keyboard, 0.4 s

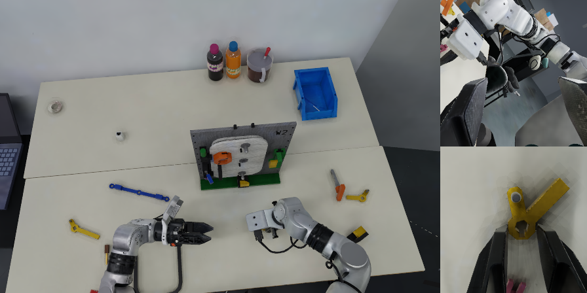R 117 1004 224, -25 97 -3, -21 -2 98, 23. L -50 838 169, 100 -2 -6, -5 -84 -54, 61. Camera 1017, -2 90 44, 100 2 0

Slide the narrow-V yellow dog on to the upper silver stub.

R> r19 x12
